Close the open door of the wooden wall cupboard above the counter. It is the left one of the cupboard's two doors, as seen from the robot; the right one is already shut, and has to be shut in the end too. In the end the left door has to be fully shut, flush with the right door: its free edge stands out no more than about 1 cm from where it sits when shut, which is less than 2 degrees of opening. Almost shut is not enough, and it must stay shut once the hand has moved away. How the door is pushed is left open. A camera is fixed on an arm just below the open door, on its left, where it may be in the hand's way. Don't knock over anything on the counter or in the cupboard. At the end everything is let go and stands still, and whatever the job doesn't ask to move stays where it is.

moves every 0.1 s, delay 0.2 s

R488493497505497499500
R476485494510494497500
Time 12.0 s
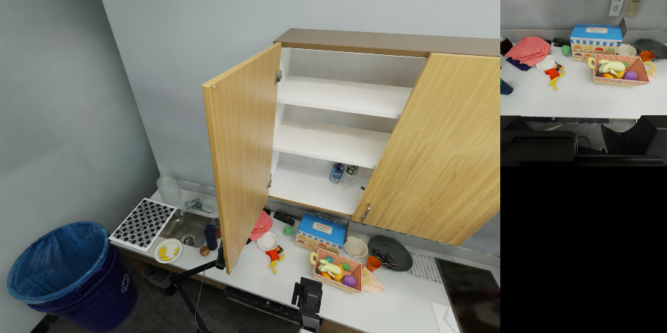C540 R572796354521566572596501472074

R457475490518490496500
R446470487523488495500
R441468487525488496500
R441467489526489497500
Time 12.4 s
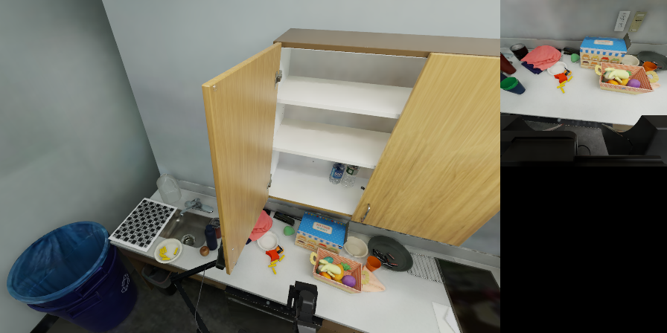C540 R560788351514552584599501483074

R442466491525491499500
R443467493524493500500
R445466494523496501500
R447466496523499501500
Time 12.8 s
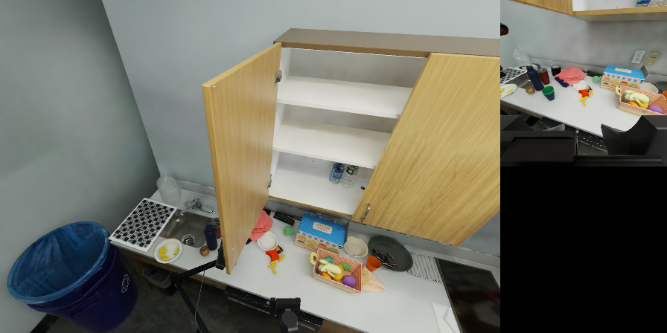C540 R536774345495525597600500505074

R449465497522502502500
R451463498522505502500
R451461499520508502500
R450461500519511502500
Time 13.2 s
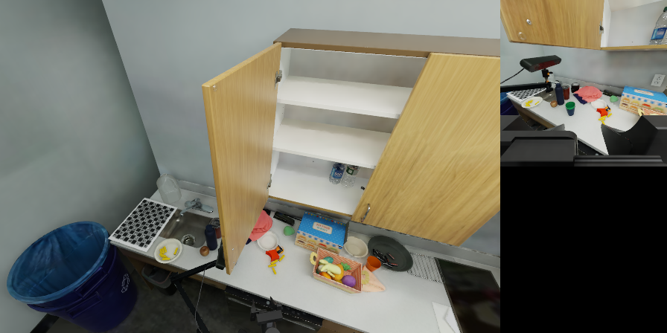C540 R515763341483503599599502517074

R449461501517513501500
R450453500517514502500
R452447499516516504500
R456440497516517507500
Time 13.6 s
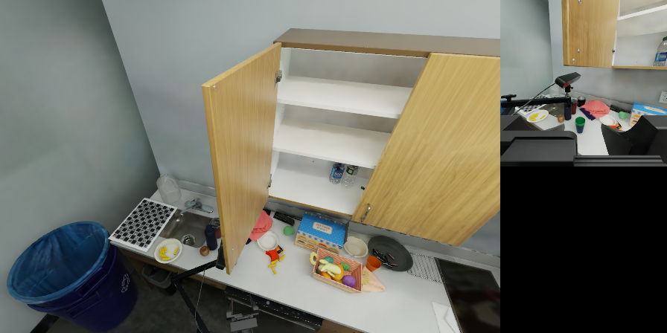C540 R488754341484485598599495515074

R456443498513518507500
R456451498509519504500
R466464499505517502500
R476475499502515500500
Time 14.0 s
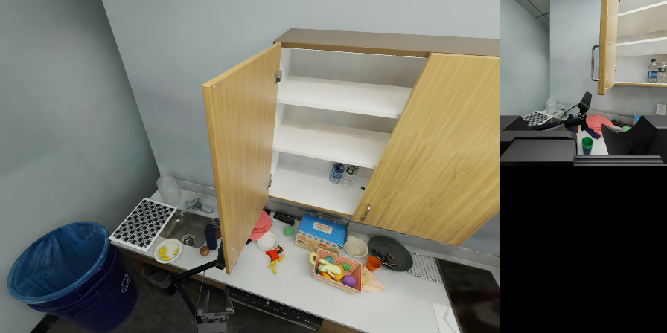C540 R470738341496471595600499504074

R493489499499511498500
R502498499498507497500
R504506499497504496500
R500508500497502496500
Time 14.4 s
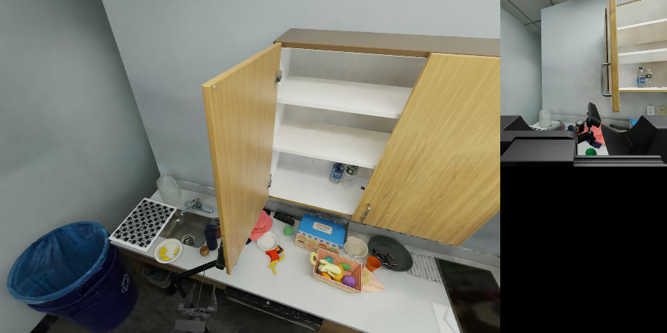C540 R461727340509466594600503492074

R498508500497502497500
R498508500498501497500
R497507500498501497500
R496506500
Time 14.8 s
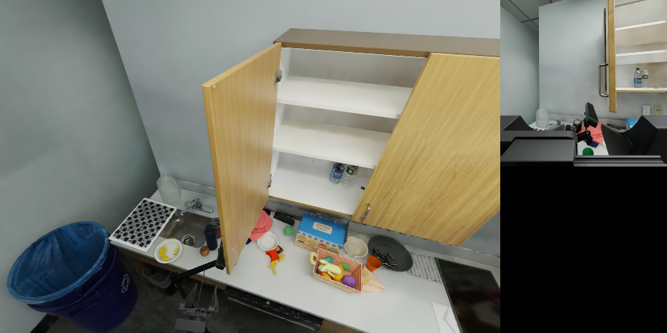C540 R462728340510467594599502490074

R496506500
R496505501
R496505501
R497504501
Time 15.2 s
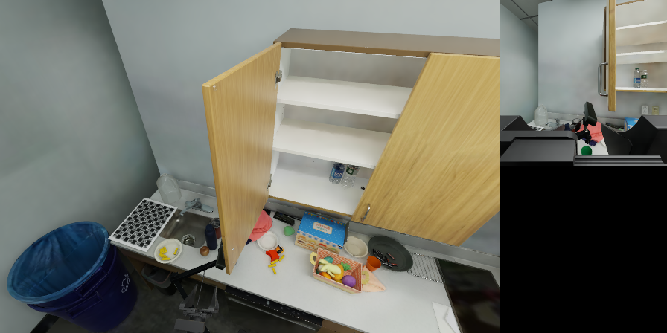C540 R462728340510468594599501489074

R498503501
hold
hold
hold
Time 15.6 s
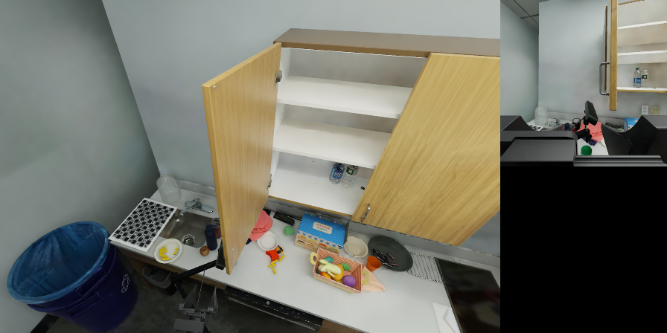C540 R461729340510468594599500489074

hold
hold
hold
hold
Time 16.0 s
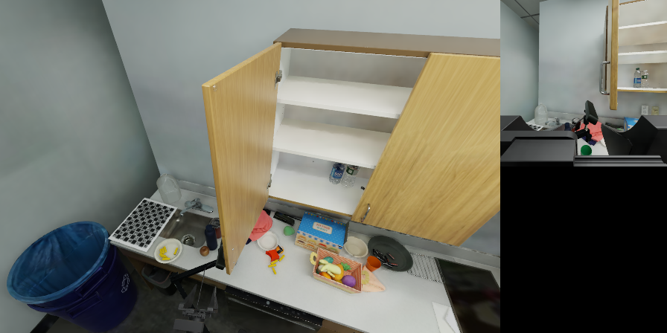C540 R461730340510468594599499489074

R500493512500501499500
R500486525500502498500
R504478537501504499500
R511473546502505501500
R516475541503505501500
R517479534504503501500
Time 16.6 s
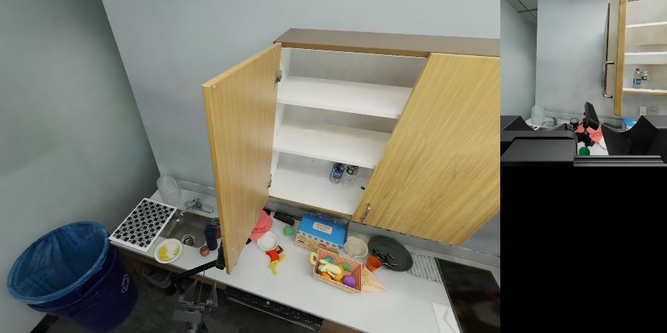C540 R461727347513469594599497485074

R521485516504502501500
R525487503505501501500
R537488490506501501500
R551482481508501503500
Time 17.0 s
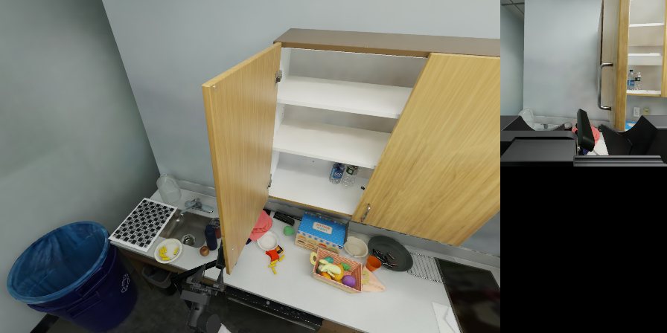C540 R468725358519469593598496478074

R572474476509503505500
R585468475511504507500
R596468478511505508500
R600468482511505508500
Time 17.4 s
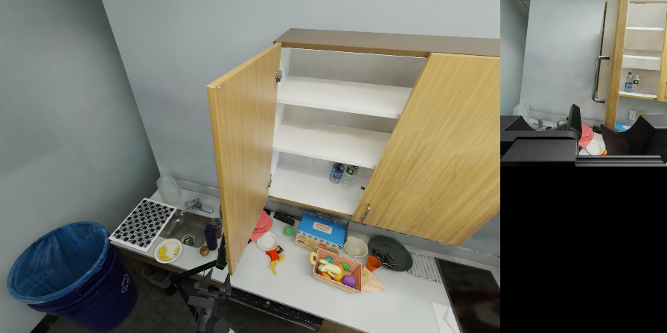C540 R477729354517467593597490479073

R596472488511504507500
R588477493509502504500
R578483501508500502500
R570490507505498500500
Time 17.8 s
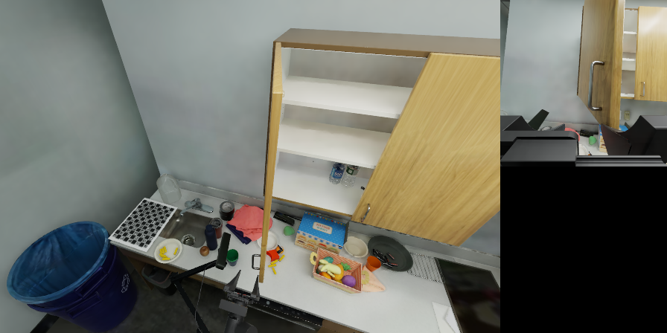C540 R508724350527463589595496470073

R563494515504497499500
R560497520502495498500
R558497525502495498500
R557496528502495499500
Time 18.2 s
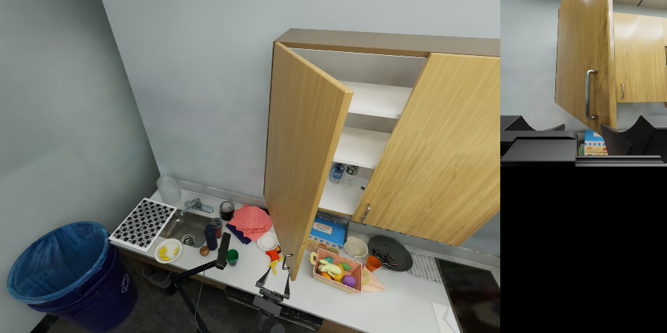C540 R541719353537458583591501459073

R555493531502496500500
R553488534503497500500
R552486538503497500500
R552486541504498499500
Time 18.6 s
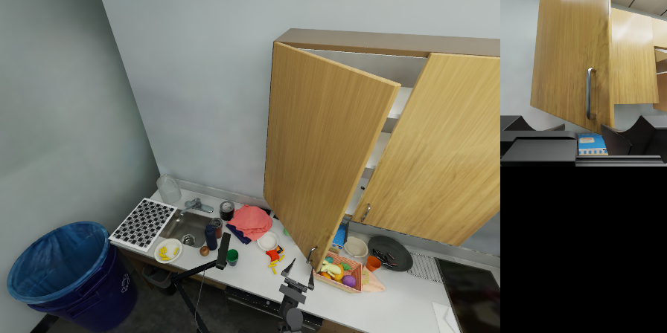C540 R566720363543457580588500452073

R549487544504497499500
R548487547504497499500
R546487550504496499500
R544487552505495498500
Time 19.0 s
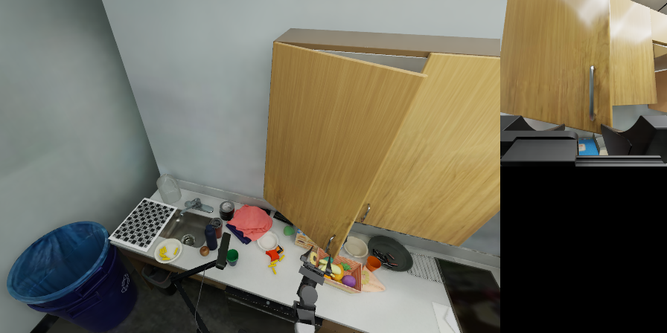C540 R587721378547459578585499448073

R541489554505495498500
R539491555505495498500
R535492550505495498500
R532494545505495498500
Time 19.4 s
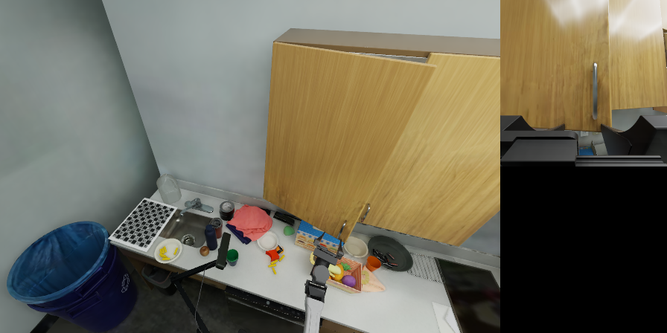C540 R603722398547457577585500448073

R525495535504496498500
R519493527503497498500
R511490518503497498500
R507486512503497498500
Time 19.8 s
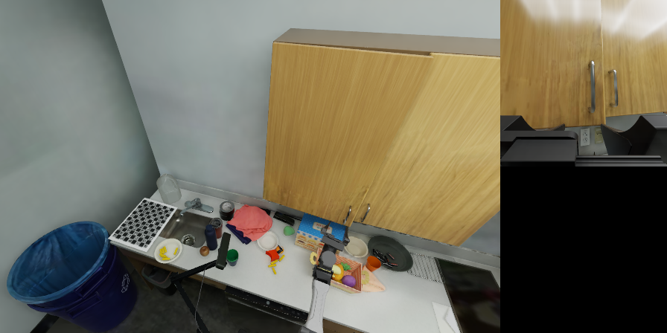C540 R614725413546455577586501449073

R505486507503497498500
R505489505503498498500
R504492504502498499500
R503495504
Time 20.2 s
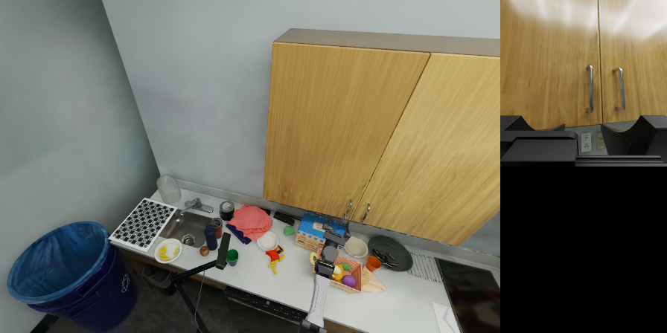C540 R616723417544453576587501450073

R502495503
R501495500
R501495500
R501495500502498499500
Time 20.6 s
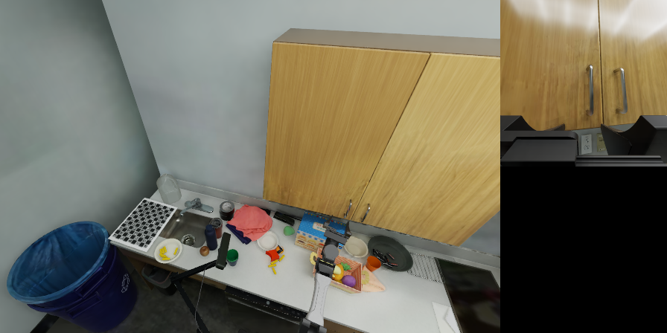C540 R616722418544453576587501450073

R501495500502498499500
R501495500503499499500
R501495499503499499500
R501495499503499499500
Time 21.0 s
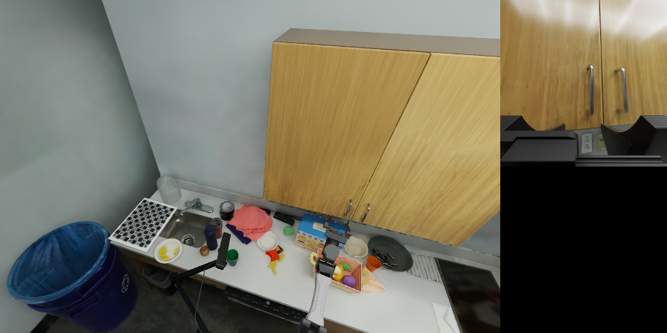C540 R617722418543453577587500451073

R501496500503499499500
R501495499503499499500
R501495499
R501495499
R500495499
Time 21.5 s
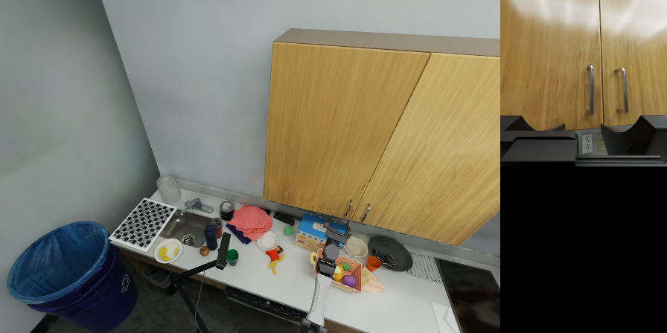C540 R617722418542453578588500452073

R500495499
R499494496
R497493493501501500500
R493491484500501501500
R489488476498501501500
R484486464496501502500
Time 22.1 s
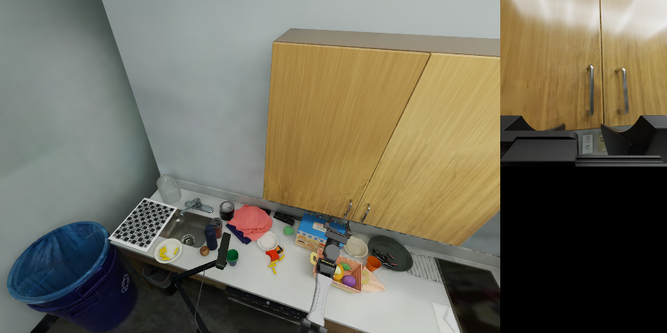C540 R617722418542453578588500453073

R479477454497501502500
R476472445498501501500
R475470442500501500500
R477476448500501500500
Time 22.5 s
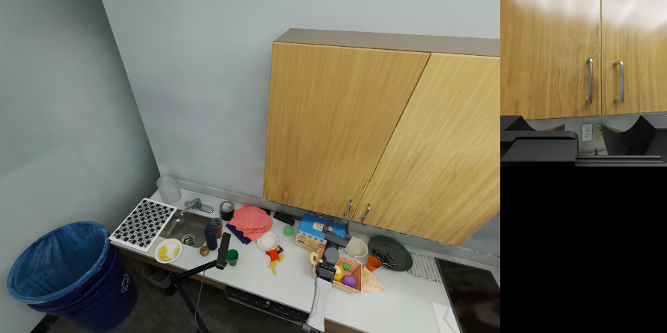C540 R613725411543461581588499453073

R480484456499501501500
R487491471
R493497483
R496501490
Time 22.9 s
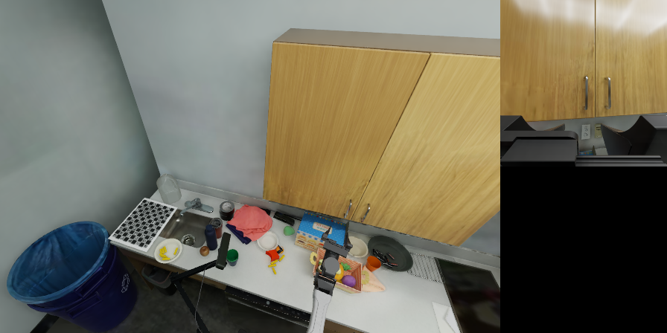C540 R608719398543460581588500453073

R497502492
R497501492
R496499492
R496497491
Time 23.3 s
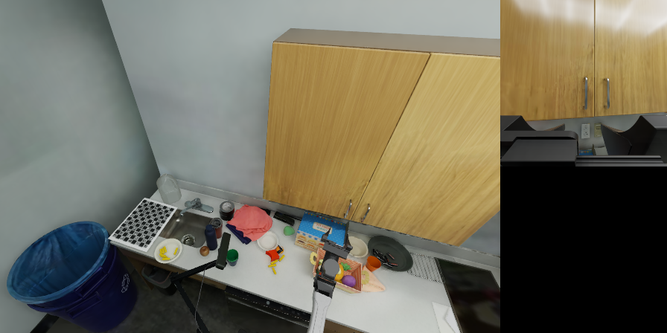C540 R608719397544461581588500452073

R497494491
R498493493
R499495497
hold
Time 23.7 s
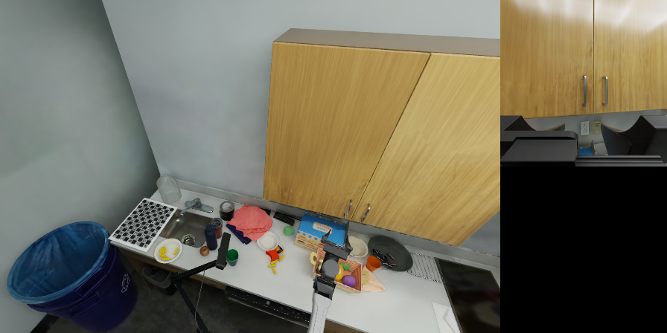C540 R607718395545462581587500452073

R501503503
R501503503
R501503503
R501503503
R501503503
R501503503
R501503502
R501503502
R501503502
R501503502
R501503502
R501502502
R500502502
R500502502
hold
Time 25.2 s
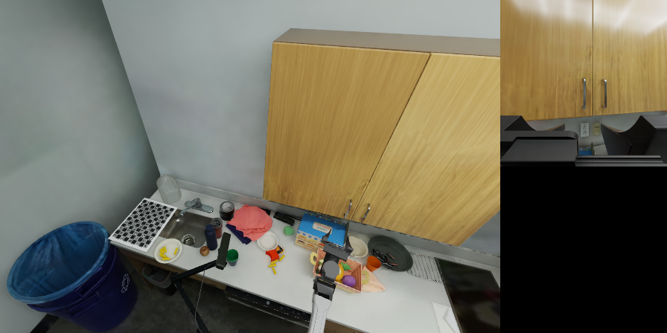C540 R607718394545461581587500451073

hold
hold
hold
hold
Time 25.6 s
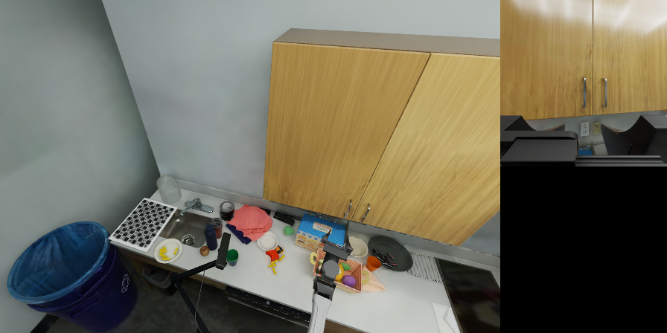C540 R607718395545462581587500451073

done
